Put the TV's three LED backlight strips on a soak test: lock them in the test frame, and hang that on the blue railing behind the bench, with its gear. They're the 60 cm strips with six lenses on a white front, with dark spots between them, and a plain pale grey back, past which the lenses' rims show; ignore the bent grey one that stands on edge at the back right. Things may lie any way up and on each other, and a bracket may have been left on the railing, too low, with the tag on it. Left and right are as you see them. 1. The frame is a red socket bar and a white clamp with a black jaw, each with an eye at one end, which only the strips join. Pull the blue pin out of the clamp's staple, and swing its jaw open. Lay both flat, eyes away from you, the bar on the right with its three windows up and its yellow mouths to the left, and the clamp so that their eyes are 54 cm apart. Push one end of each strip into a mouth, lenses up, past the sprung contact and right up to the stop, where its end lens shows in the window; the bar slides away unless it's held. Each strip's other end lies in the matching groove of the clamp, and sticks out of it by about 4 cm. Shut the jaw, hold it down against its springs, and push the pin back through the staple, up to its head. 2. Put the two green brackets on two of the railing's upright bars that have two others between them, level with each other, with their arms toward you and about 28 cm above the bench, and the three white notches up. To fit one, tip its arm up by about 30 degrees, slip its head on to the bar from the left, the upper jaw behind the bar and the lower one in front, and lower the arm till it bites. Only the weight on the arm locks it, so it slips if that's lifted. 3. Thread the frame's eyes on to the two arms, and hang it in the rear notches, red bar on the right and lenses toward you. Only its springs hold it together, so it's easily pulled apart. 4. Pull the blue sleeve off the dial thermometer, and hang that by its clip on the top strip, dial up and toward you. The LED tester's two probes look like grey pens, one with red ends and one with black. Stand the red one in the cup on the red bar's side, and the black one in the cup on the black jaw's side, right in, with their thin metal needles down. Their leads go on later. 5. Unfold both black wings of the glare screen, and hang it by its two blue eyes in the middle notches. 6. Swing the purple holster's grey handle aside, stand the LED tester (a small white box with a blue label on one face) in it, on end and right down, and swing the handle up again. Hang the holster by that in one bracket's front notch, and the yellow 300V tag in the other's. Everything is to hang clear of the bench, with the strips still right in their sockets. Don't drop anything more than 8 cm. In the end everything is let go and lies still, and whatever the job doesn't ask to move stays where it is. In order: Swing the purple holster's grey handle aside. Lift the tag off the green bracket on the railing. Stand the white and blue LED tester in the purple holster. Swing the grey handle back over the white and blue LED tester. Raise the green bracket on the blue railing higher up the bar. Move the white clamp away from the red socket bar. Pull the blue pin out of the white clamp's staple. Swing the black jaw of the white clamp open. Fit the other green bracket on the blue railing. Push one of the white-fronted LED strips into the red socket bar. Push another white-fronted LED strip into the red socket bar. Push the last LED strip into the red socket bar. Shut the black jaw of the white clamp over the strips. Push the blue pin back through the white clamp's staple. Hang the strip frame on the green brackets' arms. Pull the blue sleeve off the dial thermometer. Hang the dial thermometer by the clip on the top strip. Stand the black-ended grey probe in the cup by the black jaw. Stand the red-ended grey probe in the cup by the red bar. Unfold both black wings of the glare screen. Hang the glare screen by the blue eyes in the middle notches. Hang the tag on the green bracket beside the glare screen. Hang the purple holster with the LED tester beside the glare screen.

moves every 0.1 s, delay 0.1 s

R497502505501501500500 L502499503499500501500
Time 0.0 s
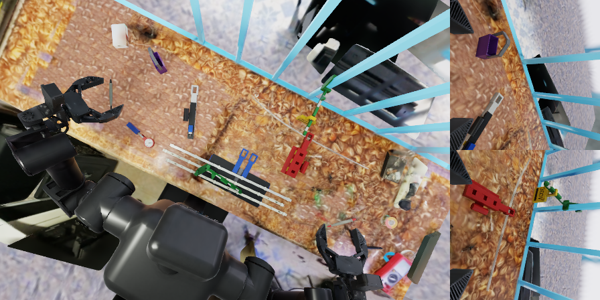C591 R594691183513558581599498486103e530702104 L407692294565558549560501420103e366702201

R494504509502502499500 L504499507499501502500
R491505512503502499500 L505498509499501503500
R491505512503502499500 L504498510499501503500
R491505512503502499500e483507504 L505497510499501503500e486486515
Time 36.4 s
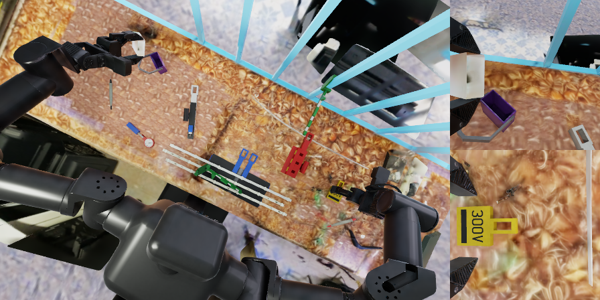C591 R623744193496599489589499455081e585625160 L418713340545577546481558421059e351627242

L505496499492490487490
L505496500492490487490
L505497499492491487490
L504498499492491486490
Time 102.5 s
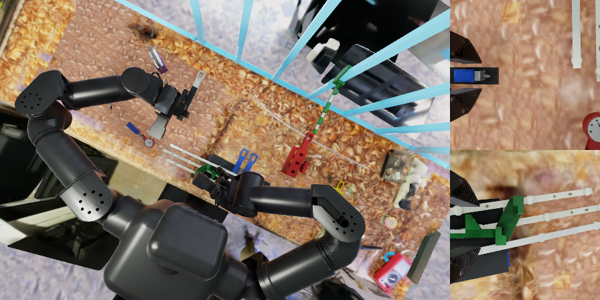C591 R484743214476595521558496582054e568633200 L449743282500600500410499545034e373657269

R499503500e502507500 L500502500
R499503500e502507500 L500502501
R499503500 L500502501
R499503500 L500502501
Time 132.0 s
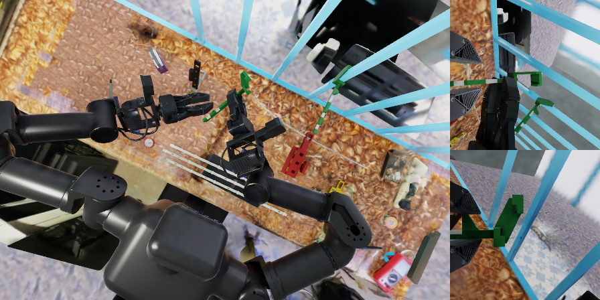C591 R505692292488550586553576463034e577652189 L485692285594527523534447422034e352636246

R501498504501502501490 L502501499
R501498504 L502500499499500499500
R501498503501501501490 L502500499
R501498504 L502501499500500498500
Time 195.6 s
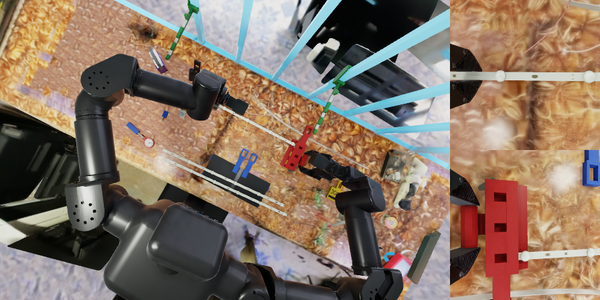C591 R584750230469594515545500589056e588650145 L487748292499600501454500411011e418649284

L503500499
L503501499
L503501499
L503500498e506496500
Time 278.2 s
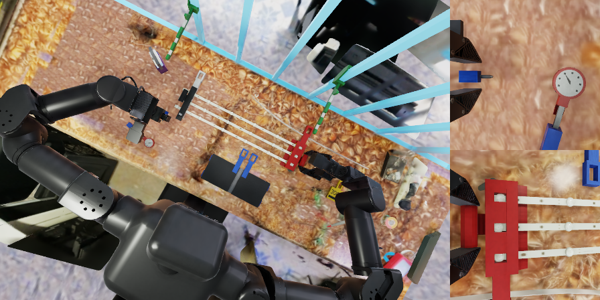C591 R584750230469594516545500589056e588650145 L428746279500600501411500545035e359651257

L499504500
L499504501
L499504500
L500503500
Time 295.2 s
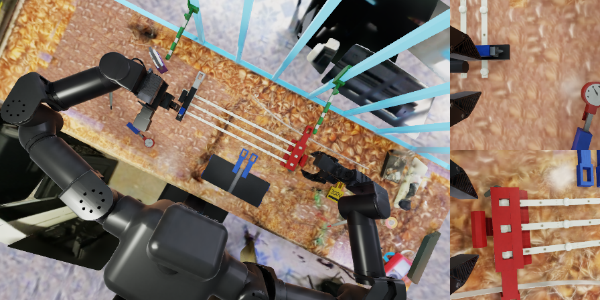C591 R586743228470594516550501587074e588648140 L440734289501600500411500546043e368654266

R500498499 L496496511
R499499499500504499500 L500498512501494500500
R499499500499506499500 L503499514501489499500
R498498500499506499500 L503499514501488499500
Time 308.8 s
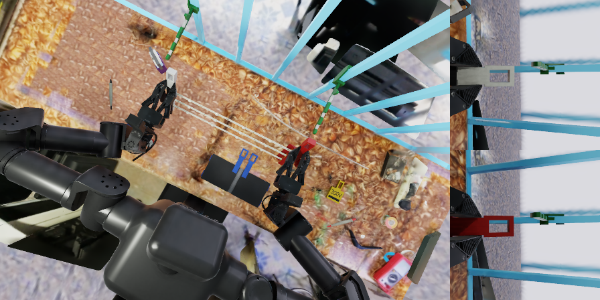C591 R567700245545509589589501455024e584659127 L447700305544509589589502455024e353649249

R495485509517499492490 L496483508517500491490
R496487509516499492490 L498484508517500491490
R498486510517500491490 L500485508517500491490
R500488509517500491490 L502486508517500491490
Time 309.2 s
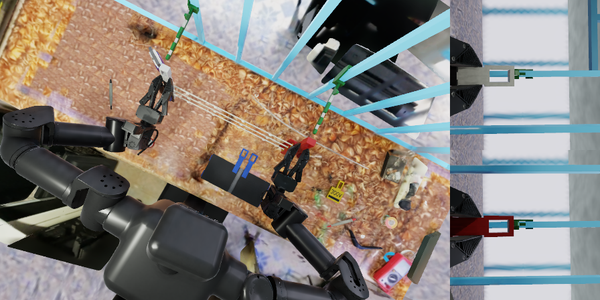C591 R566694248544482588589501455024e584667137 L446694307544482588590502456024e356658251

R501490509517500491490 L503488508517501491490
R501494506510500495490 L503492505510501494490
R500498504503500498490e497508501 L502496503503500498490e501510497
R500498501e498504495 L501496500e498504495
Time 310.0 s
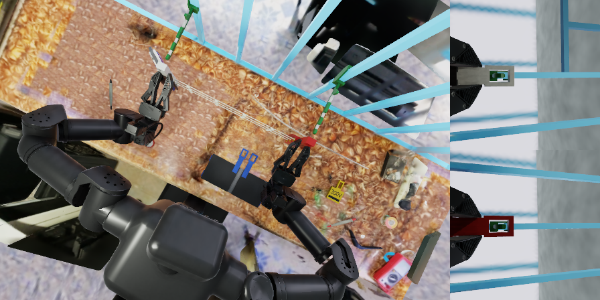C591 R566692250542467584590501455024e583674143 L446691309542466584590502456024e358666252

R501497501 L501497499
R501497501 L501497500
R501497501 L501497500
R500497500 L501497500
R500498500 L501497500
L501497500
L501498499
hold
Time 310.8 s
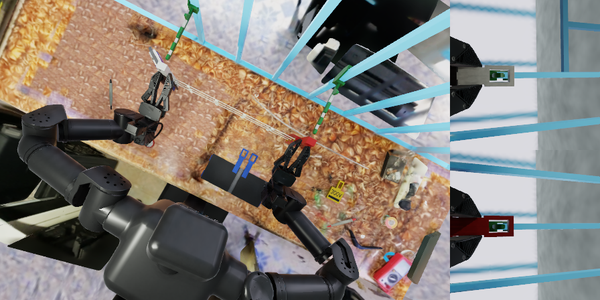C591 R566692250542466584590501456024e583674143 L446691310542466584590502456024e358667252

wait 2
R501499503 L502500502
R503499506 L503501505
R503499507 L503501507
R502499507 L503500507
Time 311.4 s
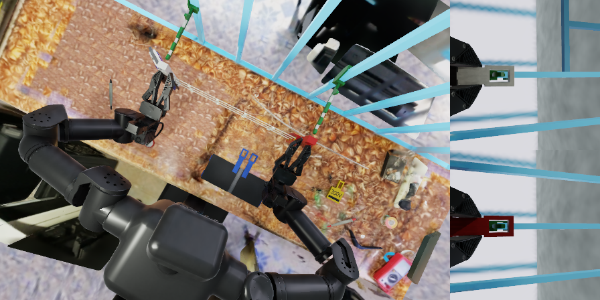C591 R567692252542466584589500455024e582674143 L447691311542466584590502456024e359667252

R503500508e497507497 L503500507
R503499508e496508496 L503500508
R504501506 L504500508
R504502507 L504499508
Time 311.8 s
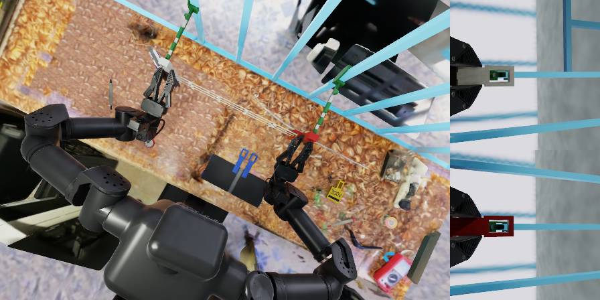C591 R568691254542466584590500456024e582676143 L448691314543466584590502455024e359668252

R504501508 L504499508
R504500508 L504499508
R503499508 L504499509e501507497
R503499508e497506499 L503499509e501507497
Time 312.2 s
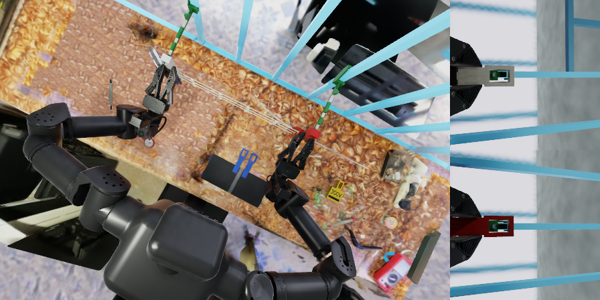C591 R570692257542466584589500455024e581677145 L450690317543466584589502455024e360670253

R504498510e497507499 L502503508
R505501509 L504503509
R506501511 L506501512
R506500513 L506499514
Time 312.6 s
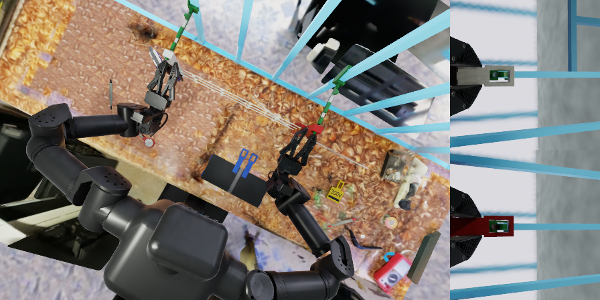C591 R572692261542466584590500456024e581678146 L452691320543466584589502455024e361672252

R505498509 L504499510
R504498509 L504498510
R506499511 L506499512
R504498509 L504499509
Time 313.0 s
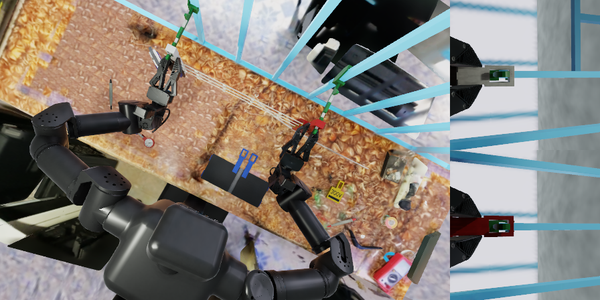C591 R573692265542466584590500456024e581679148 L454691324543466584589502455024e362674253

R504498509 L504499509
R506499512 L505500512
R504498509 L504499509
R504497509 L504498510
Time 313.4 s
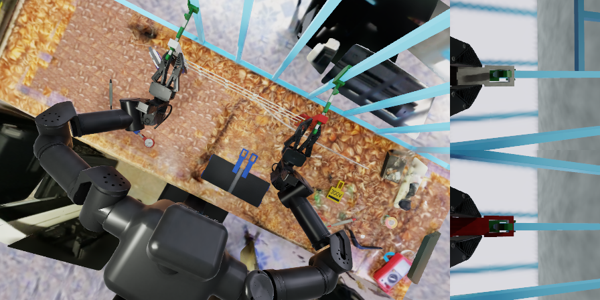C591 R575692269542466584590500455024e580680150 L456691328542466584590502455024e364675254

R506498511 L505499513
R504497509 L504498509
R505498509 L504499509
R506499512 L505500512
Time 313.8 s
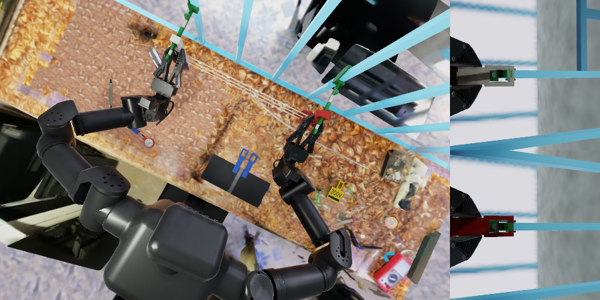C591 R577692272542466584590500456024e580680153 L457691331543466584589502455024e365677255

R504498509 L504499510
R504497508 L504498509
R505498510 L505499511
R504498509 L504499510e504508498
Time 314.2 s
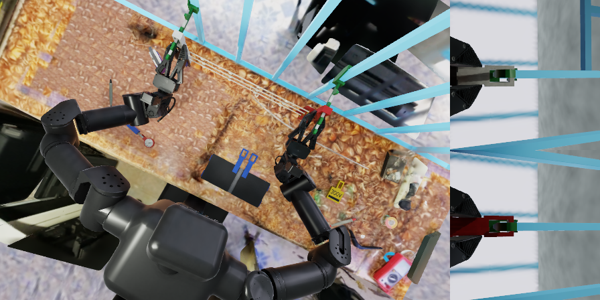C591 R579692276542466584590500455024e579681155 L459691335543466584589502455024e367679255

R504498508 L503499509e504508498
R504498509 L502502508
R504498509 L503502509
R503497506 L502500507
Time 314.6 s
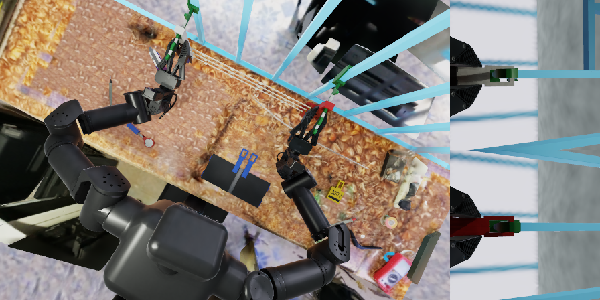C591 R581692279542466584590500456024e579681157 L461691338543466584589502455024e368681255

R503498505 L502499506
R504498506 L503499507
R504498507 L503499508
R503497506 L502499507
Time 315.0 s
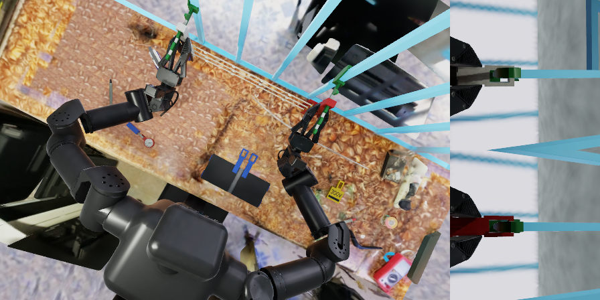C591 R582691282542466584590500456024e579682159 L462691341543466584589502455024e370682255

R502498505 L502499506
R503498505 L502500506
R503499505 L501500505
R502499504 L501500505
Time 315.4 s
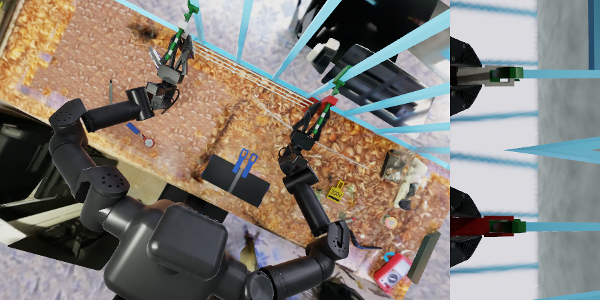C591 R583691283542466584590500456024e578682160 L463691342543466584589502455024e371683256

R502499503 L501501505
R502499503 L501500504
R502499503 L501500504
R502498503 L501500504
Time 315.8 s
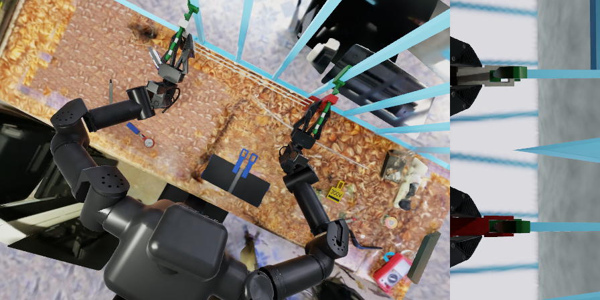C591 R583692284542466584590500456024e578682161 L464691343543466584589502455024e371683256

R502498503 L501500504
R501499502 L500501503
R500500501 L499502502
R500501500 L499502501
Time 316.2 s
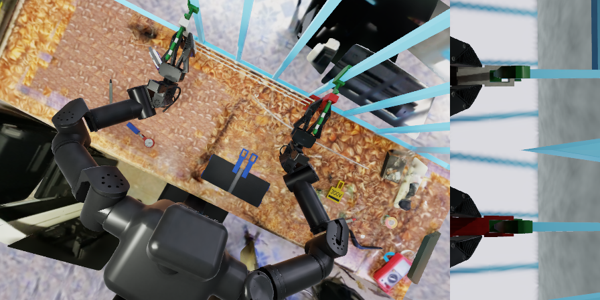C591 R584692285542466584590500456024e578683161 L464691344543466584589502455024e372684256

R500502500 L499503501
R500503500 L499503501
R500503500 L499504500
R501503500 L500503500
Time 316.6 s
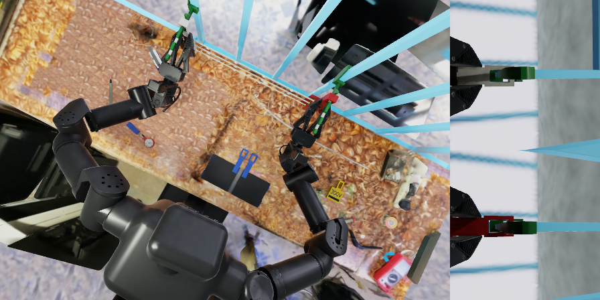C591 R583693285542466584590500456024e577683162 L464692344543466584589502455024e372684256

R501502500 L500503500
L499502501
L499502501
hold
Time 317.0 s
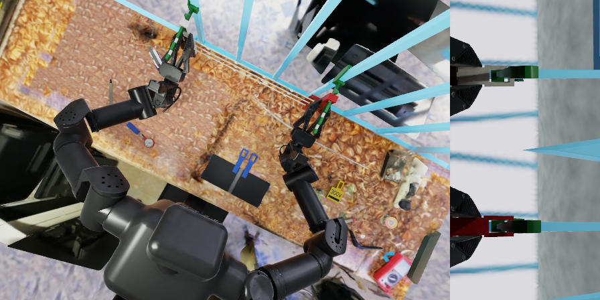C591 R584693285542466584590500456024e577683162 L464693344542466584589502455024e373685256

hold
hold
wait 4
R500500500500500501522 L499500500500500500521
R500500500500500500522 L500500500500500500521
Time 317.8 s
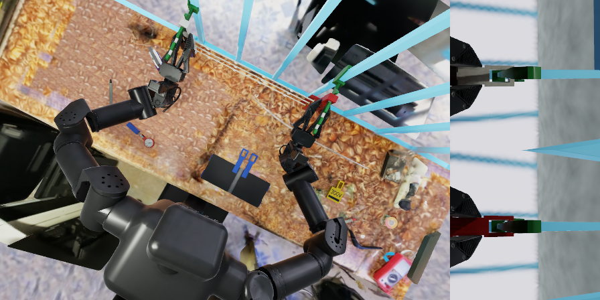C591 R584693285542466584590501456025e577684162 L464693344543466584589502455025e373685256

R499500500500500500519 L500500500500500500518
R499502500500500500508 L500501500500499500507
L499501500
R499502500 L500501501
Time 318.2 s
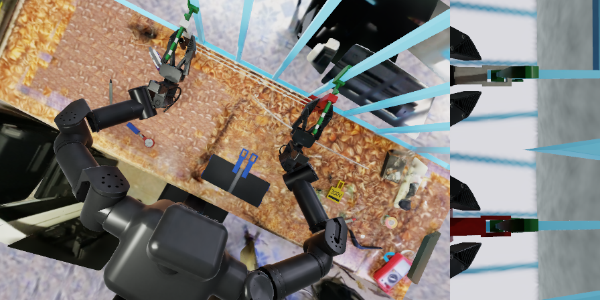C591 R584693285542465584590502456044e577684162 L464693344542465584590502456043e373685256

R499502500
R499502500
R499502500
R499502500
R499502500
hold
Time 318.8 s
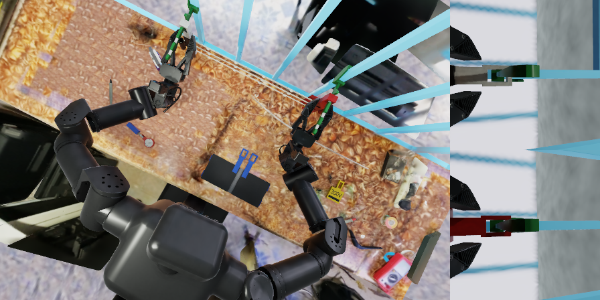C591 R584693285542465584590501455044e577684162 L464693344542466584590502456043e373685256

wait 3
R497501494 L497501495
R495502489 L495501490
R495503486 L494502486
R494503486 L494503486
R494502487 L494504486
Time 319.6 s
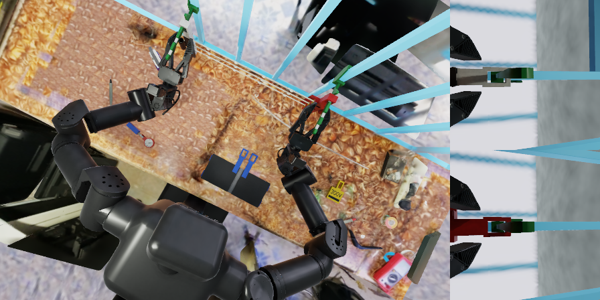C591 R581693281542465584590502456044e578683159 L462693340541465584590502457043e371684255

R494502487 L494503486
R495502486 L494503486
R495503486 L494503486
R495503487 L494504486
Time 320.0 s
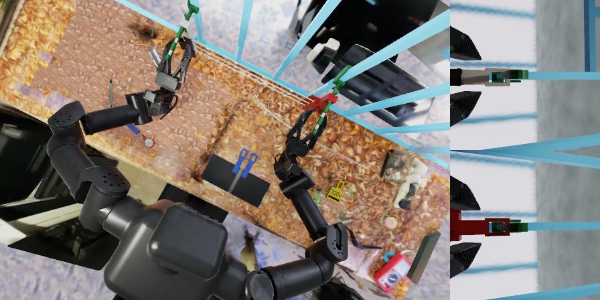C591 R578694275542465584590502456044e578683156 L459694336541465584590502457043e368682254

R494503487 L495504486
R494502486 L495503486
R494503486 L494503485
R494503486 L494503485
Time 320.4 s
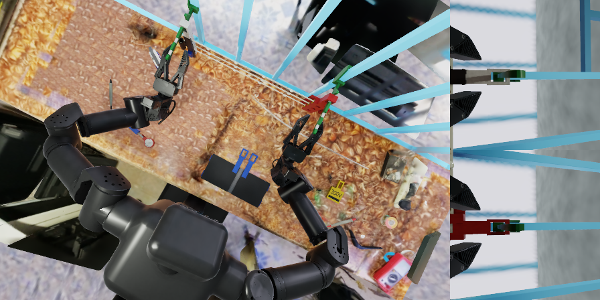C591 R576695270542465584590502456044e579682152 L457694331541465584590502457043e366680253

R494503487 L494504486
R495502487 L494503486
R495502486 L494503486
R494503486 L494503486e493498493
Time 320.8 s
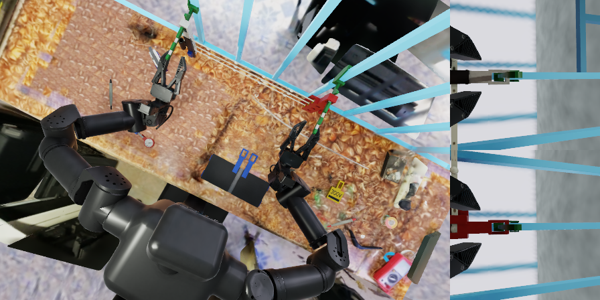C591 R573695265542465584590502456044e579682149 L454695326541465584590502457043e364679251

R494503487 L494503486e493499493
R494503487 L493504486
R494502486499500501500 L494504486
R494503486 L494502486
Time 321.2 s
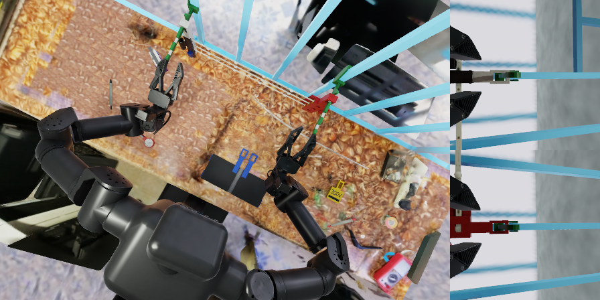C591 R570696259542466584590502456044e579681146 L452696321541465584590502457043e362678250

R494502487 L494502486
R494503487e497502486 L494503486
R494503487e497503485 L495504486
R494504489498499504500 L493504487498501502500
